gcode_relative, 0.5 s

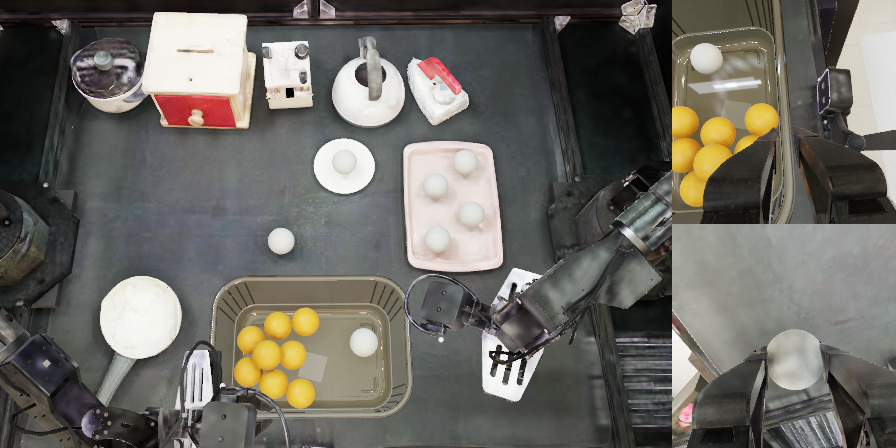R -182 -242 102, -2 -6 -100, 94 -35 0, 32. L -258 64 126, 6 -71 -71, -100 1 -9, 7. Camera -294 -12 867, 35 -2 -93, -3 -100 1

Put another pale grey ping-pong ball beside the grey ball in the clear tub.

T1 G91 G1 X-7.6 Y118.4 Z49.9 A-4.4 B2.8 C-4.6 S11.7
T2 G91 G1 X0.0 Y0.0 Z0.0 A0.0 B0.0 C0.0 S0.0
